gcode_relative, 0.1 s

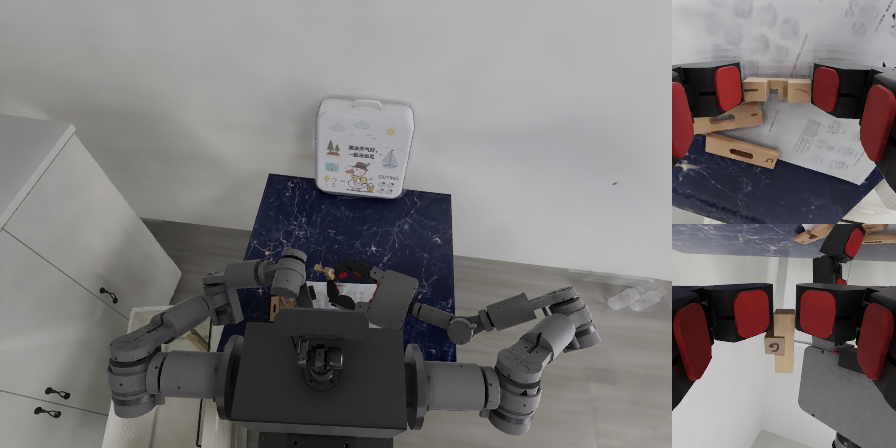R 389 6 132, 40 89 -21, -92 39 -11, 2. L 299 95 19, 2 1 -100, -95 -30 -2, 47. Camera -156 -29 1333, 54 2 -84, 4 -100 1

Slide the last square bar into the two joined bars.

T1 G91 G1 X0.0 Y0.0 Z0.0 A0.0 B0.0 C0.0 S0.0
T2 G91 G1 X0.0 Y0.0 Z0.0 A0.0 B0.0 C0.0 S34.6
